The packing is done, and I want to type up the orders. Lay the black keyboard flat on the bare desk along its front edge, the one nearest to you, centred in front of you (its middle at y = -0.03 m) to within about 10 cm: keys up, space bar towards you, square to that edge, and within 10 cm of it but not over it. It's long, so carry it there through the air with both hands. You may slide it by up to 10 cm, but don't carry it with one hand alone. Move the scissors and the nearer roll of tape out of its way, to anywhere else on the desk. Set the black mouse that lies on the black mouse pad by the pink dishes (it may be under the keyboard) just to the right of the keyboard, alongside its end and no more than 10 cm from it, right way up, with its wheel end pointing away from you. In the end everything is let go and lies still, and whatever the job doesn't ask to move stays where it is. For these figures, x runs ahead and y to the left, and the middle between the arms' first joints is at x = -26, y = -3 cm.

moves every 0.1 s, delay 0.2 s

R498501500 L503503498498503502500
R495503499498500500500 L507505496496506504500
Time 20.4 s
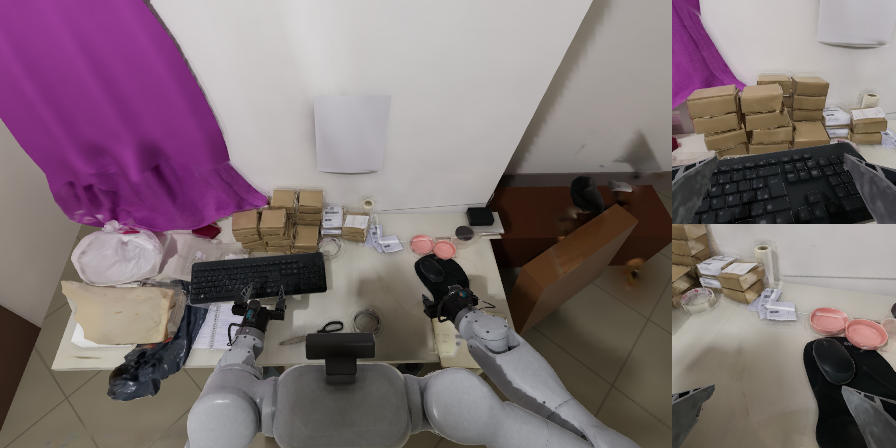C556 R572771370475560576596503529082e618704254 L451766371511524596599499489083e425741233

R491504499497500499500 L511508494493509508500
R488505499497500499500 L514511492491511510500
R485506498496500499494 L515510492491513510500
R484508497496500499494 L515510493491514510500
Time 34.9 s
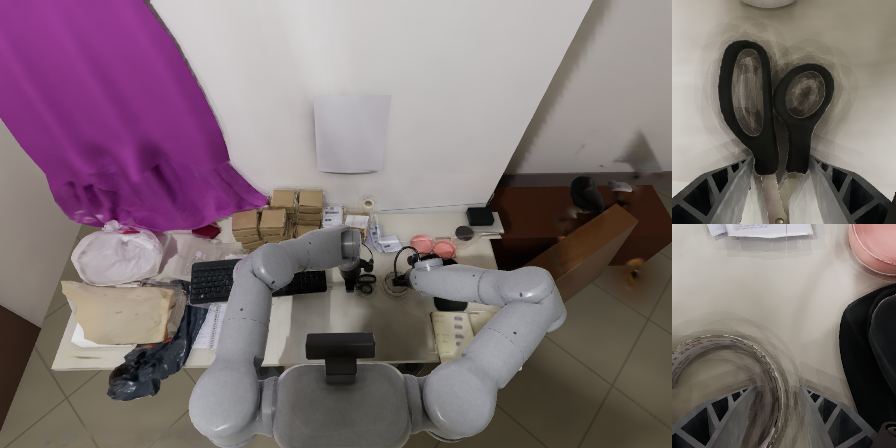C556 R560812398492591541598500520027e602697331 L513813393514599500497500400035e460703349

L500505499500501500523
L499503499500501500524
L499503499500500500520
L499502499
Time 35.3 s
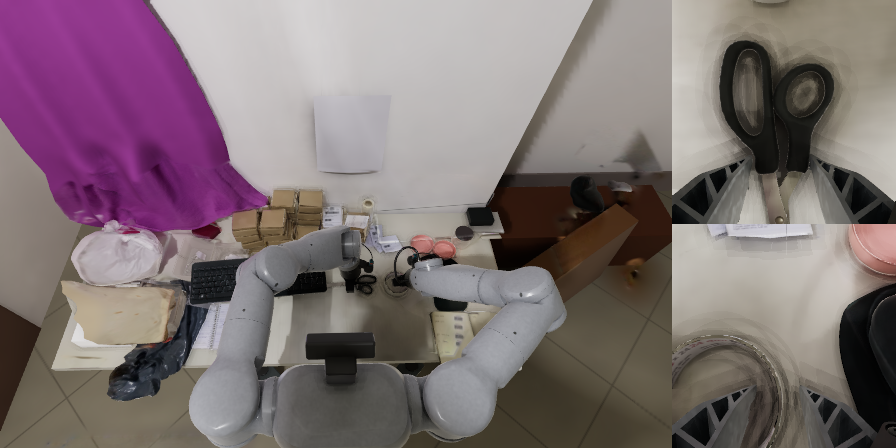C556 R560812398492591541598500520027e602697331 L514814393514599500497500400045e461705349

L499502498
L499502499
hold
hold
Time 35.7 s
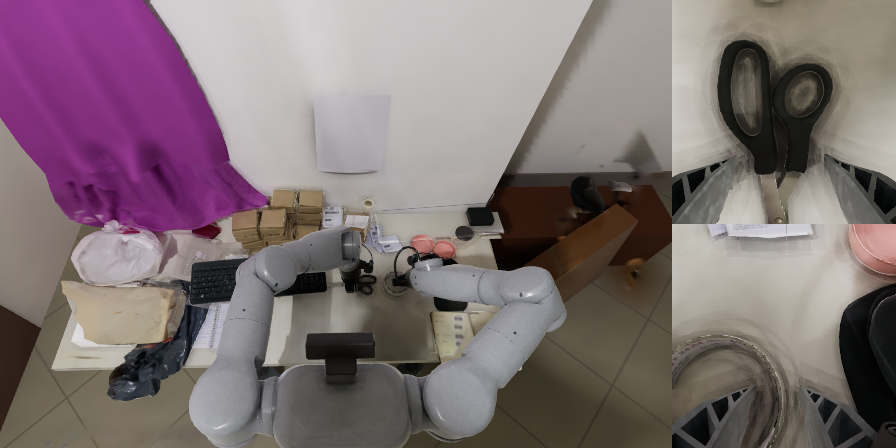C556 R560812398492591541598500520027e602697331 L514815393514599500496500400057e461705349

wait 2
R500496500 L499489499
R500491500 L499477499
R500486500 L497465503500495497500
R501484500 L494461503500490495500
R500484500 L491462502499489495500
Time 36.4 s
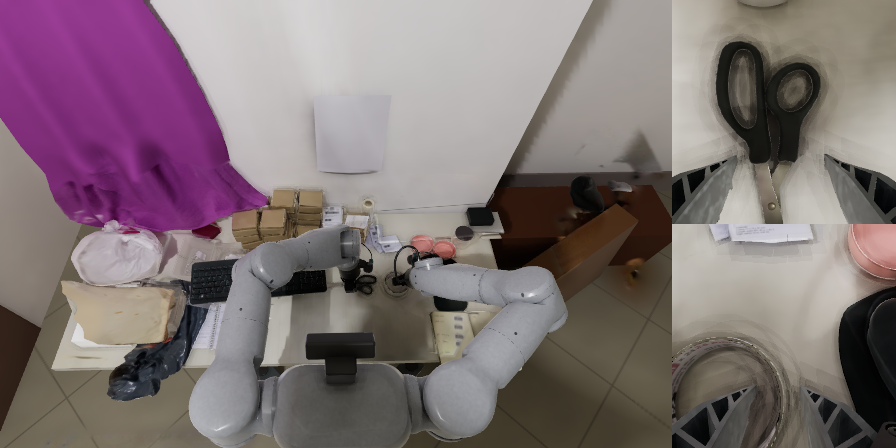C556 R560810398492591541598500520027e603696330 L513810392514599499498499400057e458701349

R497479500500500503500 L488458501499487493500
R494472501500501506500 L484454501499484492500
R491469502501502507500 L476458501499483492500e445485490
R487470502501502508500 L472464501499483492500e445490486
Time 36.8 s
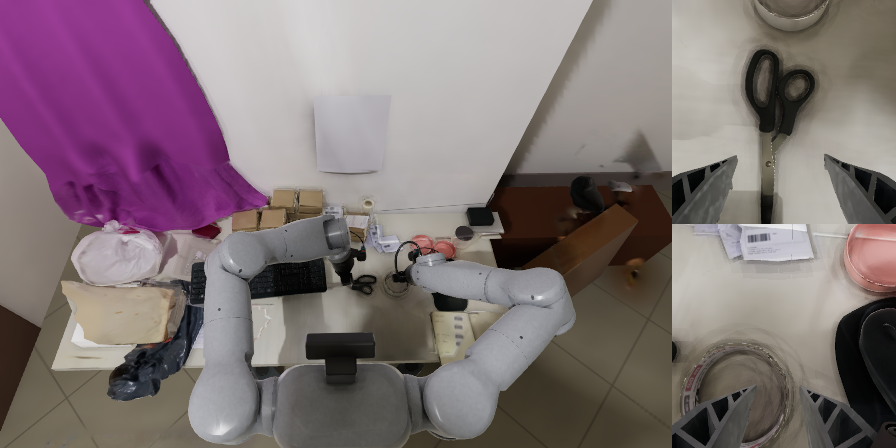C556 R559803398490591541598502520027e605693328 L508795392522598501516497401057e444692349

R484476501500501508506 L468475500498484492500
R483480501500501507507 L466482501499486493500
R485486500500501505500 L472489501499489495500
R485489500500500505500 L472492501499490495500
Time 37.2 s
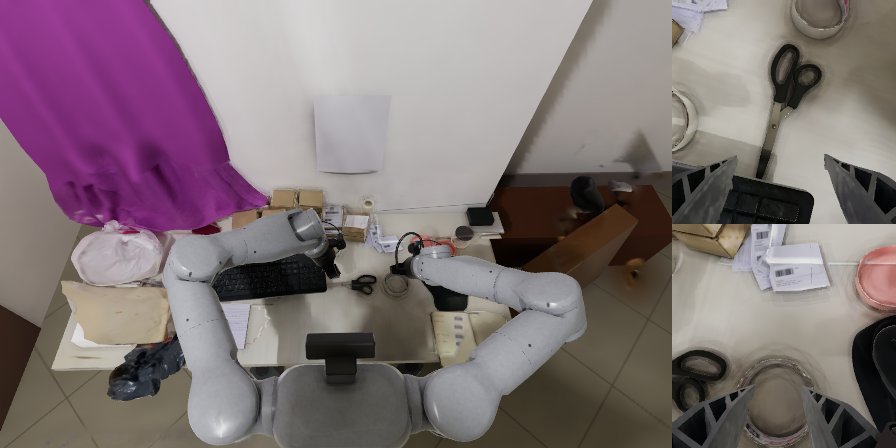C556 R553793398481589541598513517031e608691324 L497784391531595505538492408057e424688343

R483491500500501506500 L469495501500489494500
R481491501500501506500 L465496501500488494500
R480494500500500505500 L465497500499488495500
R478496500500500505500 L464498500499488495500
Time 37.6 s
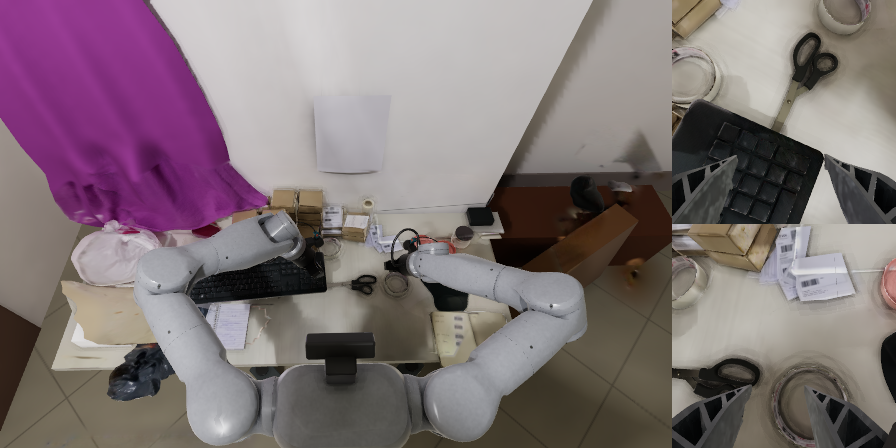C556 R546788399474587541596522516034e608690324 L482782390538592510553487416057e410689334

R478497499500500505500 L464499501499489494500
R477498499500500505506 L464499501499488494500
R477498499500500505506 L463499500499488495500
R477498499500500505500 L464499499499488495500
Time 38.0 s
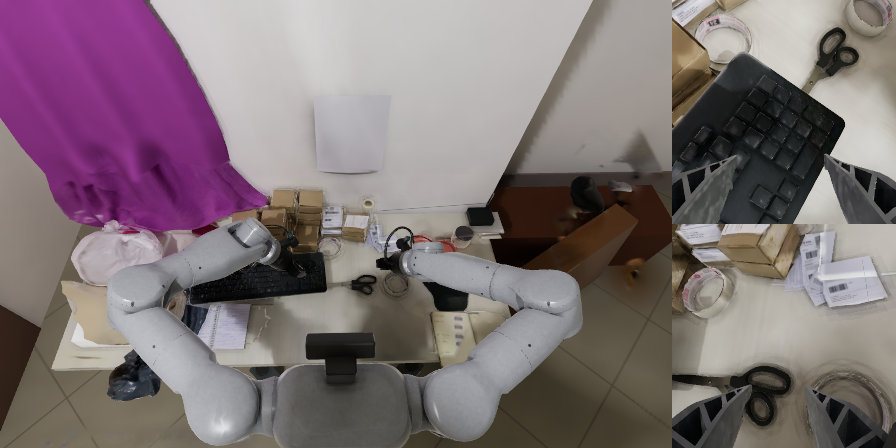C556 R537786399468585541595528515036e607691326 L468782390543589515565481426057e399690324

R478498499500500505500 L464498499499488494500
R477499499499500505500 L464498500499488494500
R477499499499500505500 L464499500499488495500
R478499500500500504500 L464499501499488495500
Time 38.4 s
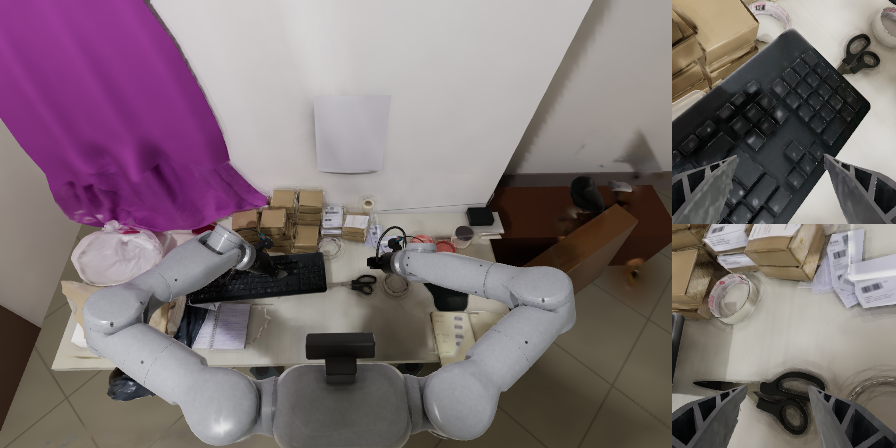C556 R529786398462583541593535514039e605692329 L453782389546586521575475438057e392691313

R479499501500501504500 L463499500499488494500
R479498501500501505500 L463499500499488495500
R479498500500500505506 L463499500499488495500
R479499500500500505506 L464499501499488494500
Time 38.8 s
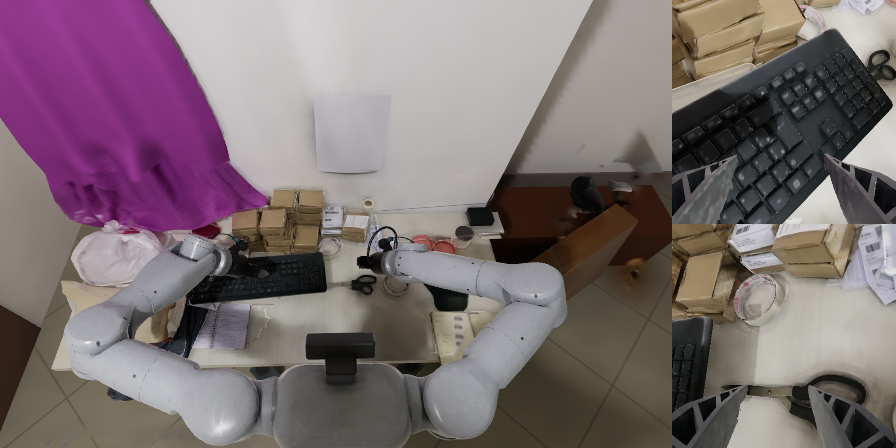C556 R521785399458581542590541513039e602693331 L441782388548583527581469450057e388693305

R479499500500500504500 L463500501499488495500
R479499500500501504500 L463500500499488495500
R478499500500501505500 L463499500499488495500e495507483
R479500500499500505500 L462499500499488495500
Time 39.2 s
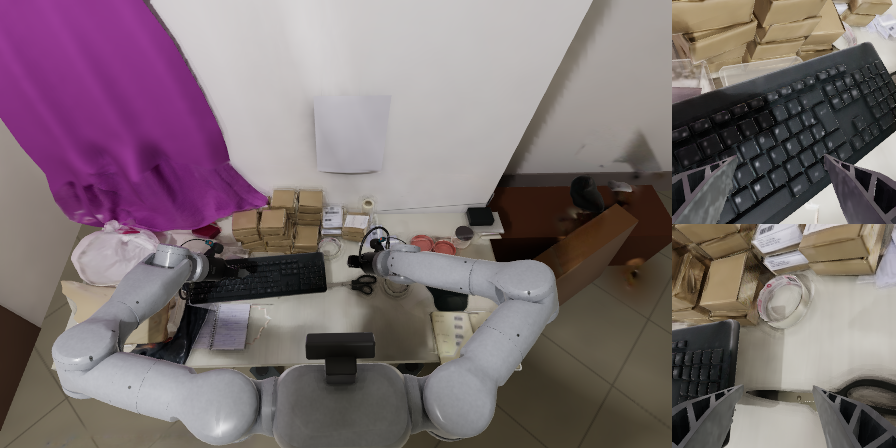C556 R512784399452577542587547512044e599695334 L425782387550580534586461466057e385694297

R479501500499500505505 L463499500499488495500
R478500501500501505505 L462500501499488495500
R478501499500501505500 L463499501500488495500
R478501499500500505500 L463502501499488495505
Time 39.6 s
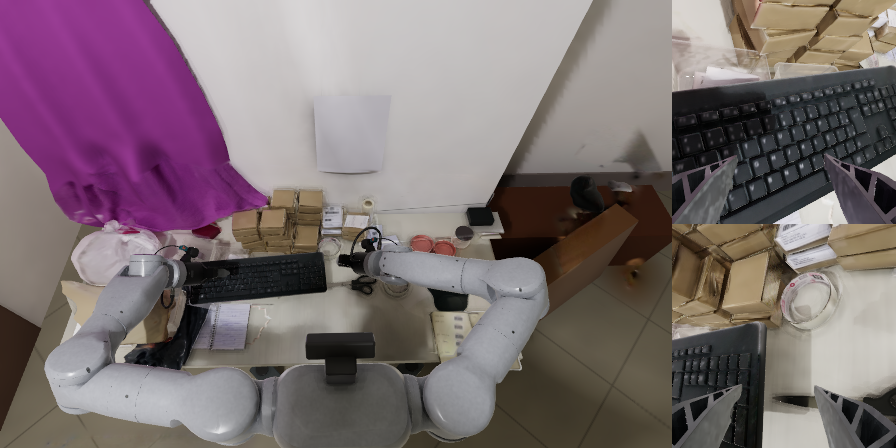C556 R504784399448574542584553510047e597697336 L412782386549577540587455480057e384696292

R480502499500500504500 L465504500499489495505
R483502500500500503500 L470505501499491496500
R487502499500500503500 L479504500499493497500
R491501500 L484504501500494498500
